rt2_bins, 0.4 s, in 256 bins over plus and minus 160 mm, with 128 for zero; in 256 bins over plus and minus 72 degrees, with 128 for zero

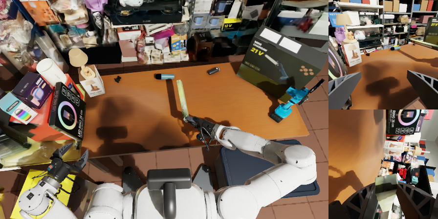R 447 -112 144, 53 81 -24, -3 30 95, 25. L 254 412 251, 89 -38 -26, -39 -92 1, 90. Camera -28 1 1153, 47 1 -88, -1 -100 -2

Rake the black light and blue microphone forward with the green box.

0 162 123 161 161 147 111 255 128 128 128 128 128 128 0
